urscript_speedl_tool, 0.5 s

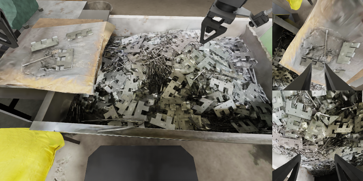R 236 257 369, -7 100 5, -52 1 -85, 66. L -342 216 285, 8 100 5, -51 0 86, 23. Base. Camera 503, 0 86 51, 100 0 0

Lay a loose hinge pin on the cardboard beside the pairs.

halt
